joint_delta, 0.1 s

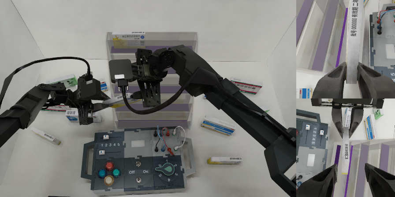R joints 38 9 -5 20 60 -72, 350 63 331, 14 52 -84, 94 18 27, 42. L joints 0 -2 37 -62 54 127, 354 151 231, 27 -71 -65, -96 -14 -24, 12. Camera 14 7 862, 49 2 -87, 3 -100 0

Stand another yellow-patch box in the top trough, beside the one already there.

R500500500500500500501 L490501488482492501495
